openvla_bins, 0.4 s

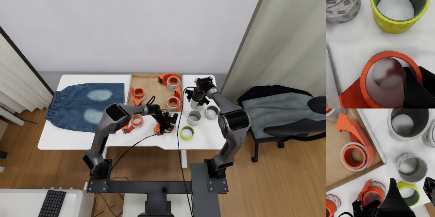R 184 -40 1008, -5 35 94, 87 48 -13, 46. L 39 127 1079, 41 54 73, -28 84 -46, 11. Camera 1061, 1 -48 -88

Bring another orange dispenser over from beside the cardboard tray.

128 128 128 128 128 128 116 128 128 127 127 128 127 75
